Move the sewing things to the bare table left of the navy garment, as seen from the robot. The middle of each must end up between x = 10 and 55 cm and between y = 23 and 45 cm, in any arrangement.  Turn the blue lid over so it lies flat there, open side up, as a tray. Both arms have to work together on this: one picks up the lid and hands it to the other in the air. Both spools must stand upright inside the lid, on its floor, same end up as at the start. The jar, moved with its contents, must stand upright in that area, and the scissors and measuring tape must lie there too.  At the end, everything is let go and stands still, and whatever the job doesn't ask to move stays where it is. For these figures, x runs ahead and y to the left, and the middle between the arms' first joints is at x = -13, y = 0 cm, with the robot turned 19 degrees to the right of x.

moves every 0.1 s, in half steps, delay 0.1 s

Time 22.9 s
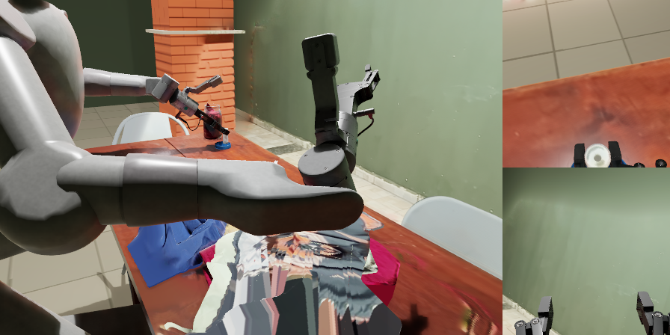C521 R538522424526461588588471462069e441546358 L480597592575561524530500405019e353545561

L502508499500500500518
L500504497500500500518
L500500497500500500515
hold
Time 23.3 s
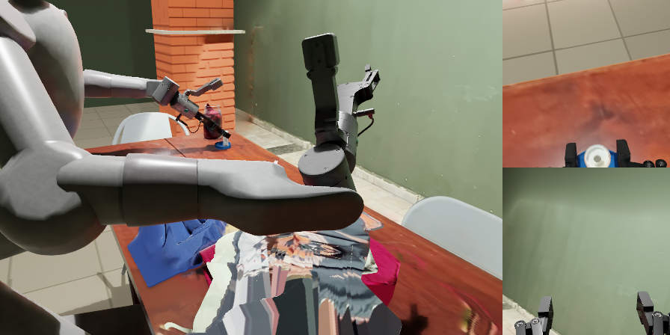C521 R538522424526461588588471462069e441546358 L480599592575561524530500405034e353546561

hold
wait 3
L489474496
L479446494
L486434457501504502500
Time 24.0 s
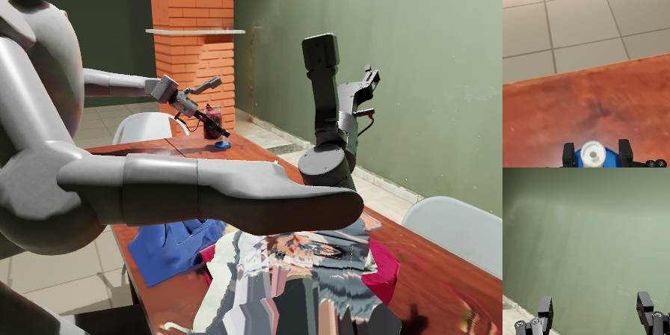C521 R538522424526461588588471462069e441546358 L479595591575562524530499405036e352545561

L492442418501506502500
L509466381500510503500
L521490366500510503500
L531498355497512503500e535566461
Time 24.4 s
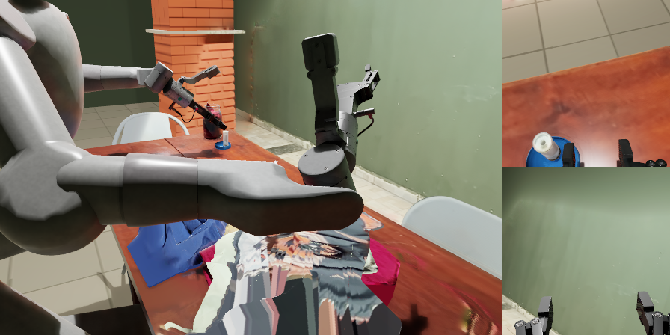C521 R538522424526461588588471462069e441546358 L478587574574563522527502404036e350546560

L531496355497512503500e544572453
L532492357497510500500
L531492355498512501500
L531494355497512503505
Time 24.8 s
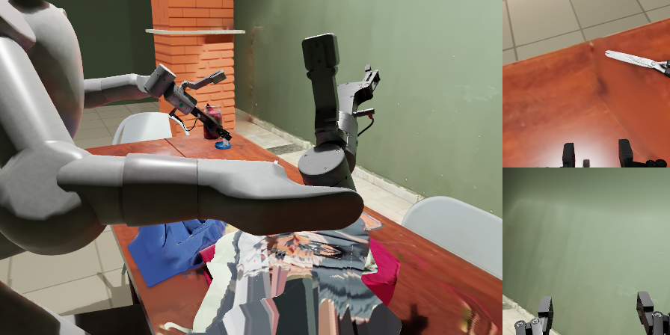C521 R538522424526461588588471462069e441546358 L483587546573566516520502402036e359559551

L533492354497512500505
L531494352497512503505
L528496355497512503500e574534442
L531494355497510503500e574526442
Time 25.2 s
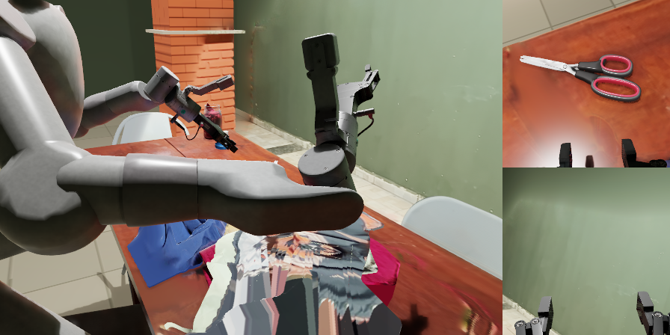C521 R538522424526461588588471462069e441546358 L488587517573568510513501401042e372569538

L530498361500510503500
L524496387498510501500
L514498423498506501500
L509498467
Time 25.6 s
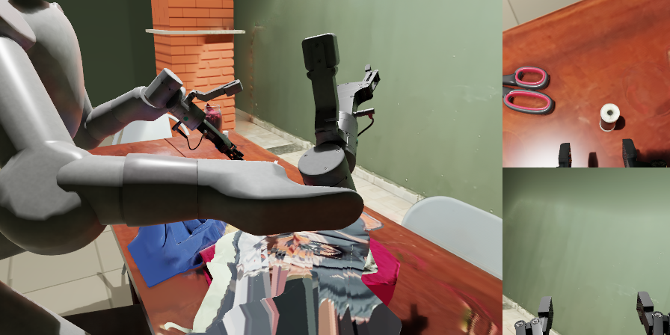C521 R538522424526461588588471462069e441546358 L493587493572569505507500400042e383573526

L504500489
hold
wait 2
L520518502
L539536504
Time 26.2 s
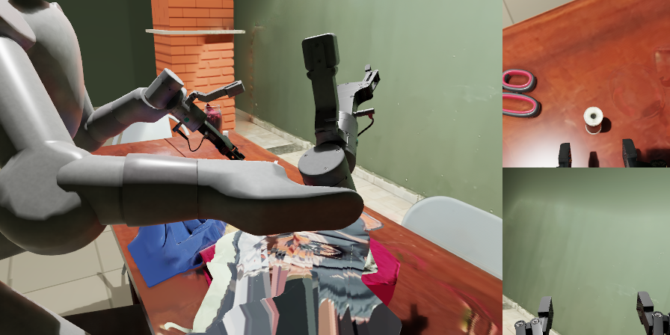C521 R538522424526461588588471462069e441546358 L494587490572569505506500400042e386573524

L548554505
L549562506
L532548505
L518530503
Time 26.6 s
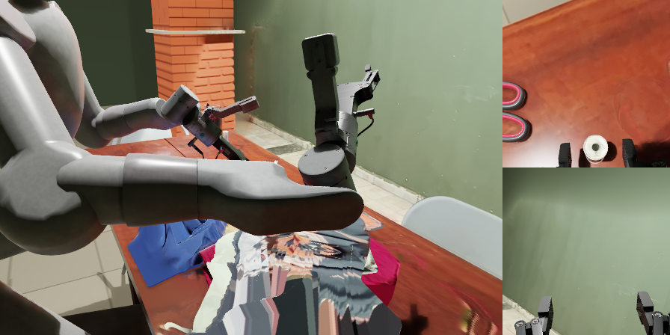C521 R538522424526461588588471462069e441546358 L503597491572569505507500400042e390572527

L507512499500502500467
L501504502500502500467
L500500500500500500478
L502498499500500500492
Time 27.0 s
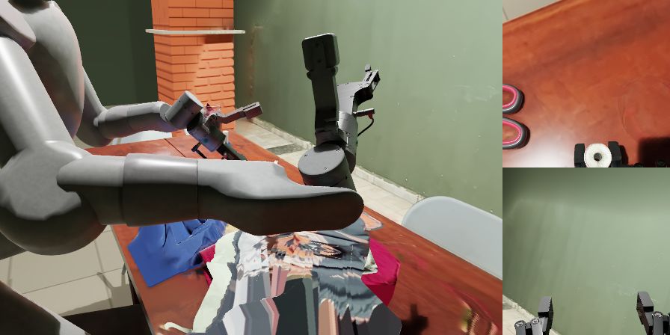C521 R538522424526461588588471462069e441546358 L505600491572569504506500400019e391571528

L500498497500500500492e504496507
L500500500500500500492
hold
hold
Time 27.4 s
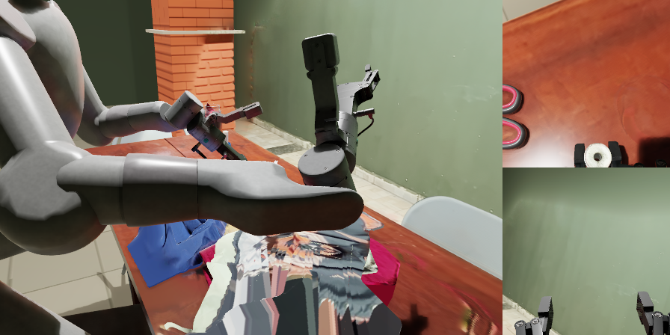C521 R538522424526461588588471462069e441546358 L505600491572569504506500400019e392571528

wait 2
L500472500
L498444501
L492416525500498497490
L481406549499496498490
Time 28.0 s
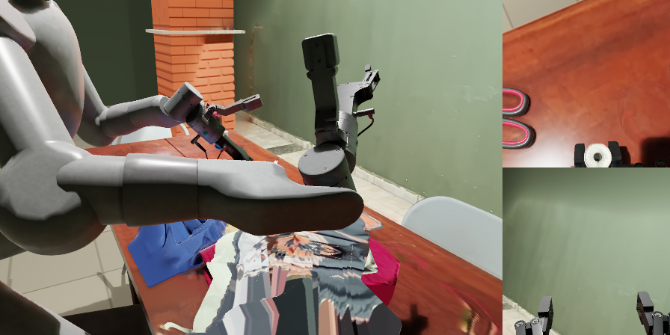C521 R538522424526461588588471462069e441546358 L504593492571570505506501400019e392571528

L467436589499490498490
L457470611500488497490
L447496624503488500490e430474588
L447498621500490500490e428460598
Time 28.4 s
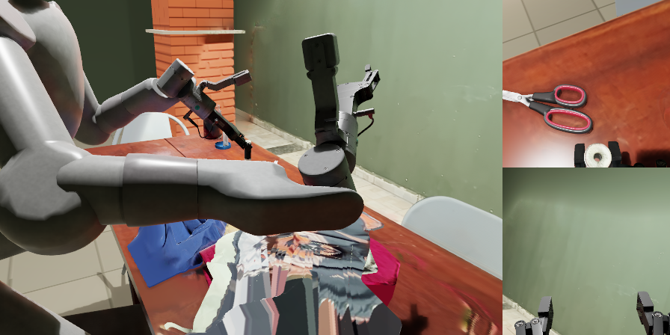C521 R538522424526461588588471462069e441546358 L497582510572569508512500401019e385569534

L448498629503488500490
L447500627503488500490
L446500623501490502490e415436576
L445500625501490502490e415424570
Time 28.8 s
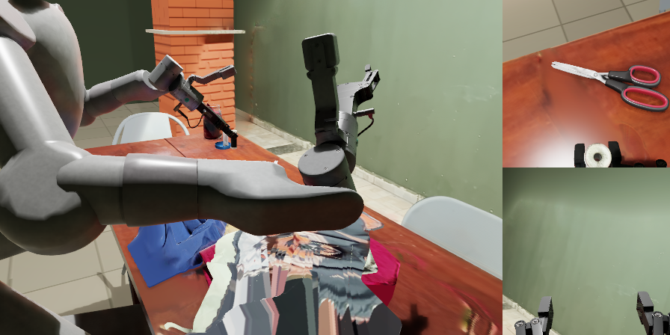C521 R538522424526461588588471462069e441546358 L487582534571569513519499402019e370560550

L445498628503488500490
L443502625501488502490
L444512624501490502490
L445520625503490503490
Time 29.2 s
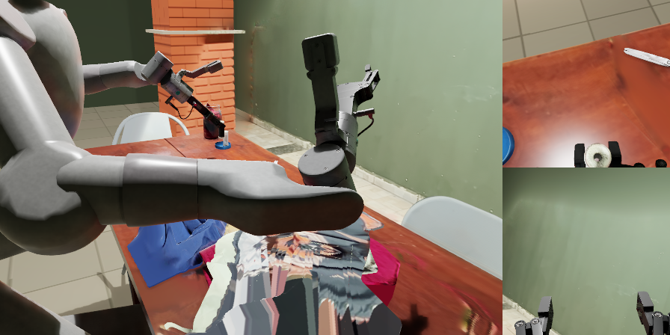C521 R538522424526461588588471462069e441546358 L477581559570569518526499403019e353546561

L444536621503492503490
L446544617
L455544587
L467534561e482496494
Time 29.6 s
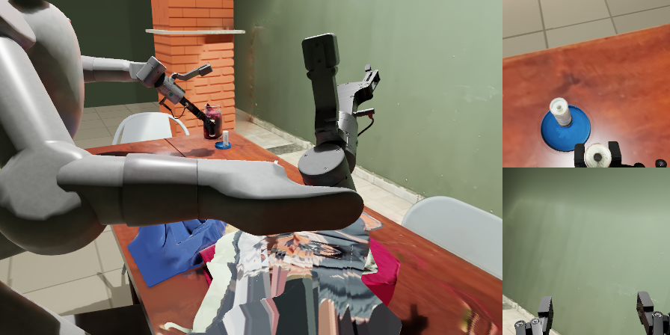C521 R538522424526461588588471462069e441546358 L467587582570569521529500404019e343536563

L484518528e493504495
L493508511
hold
hold
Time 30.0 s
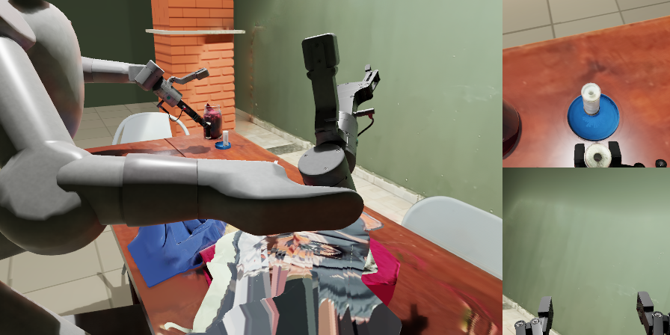C521 R538522424526461588588471462069e441546358 L464591587569569522530501404019e341536562

hold
L515504503
L529510507
L544514513
L551518515
L535522510
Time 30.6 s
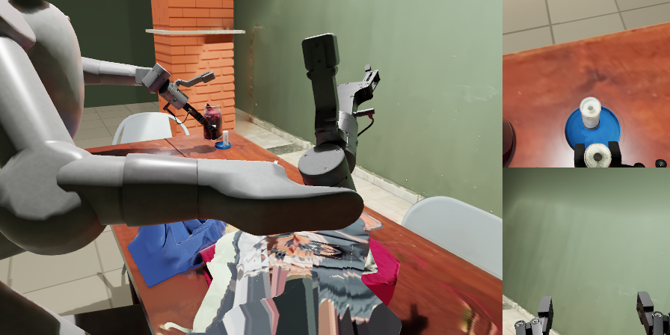C521 R538522424526461588588471462069e441546358 L470594589569570521530500405019e346537564

L518526506
L504526499
L502518499
L502508499500500500519
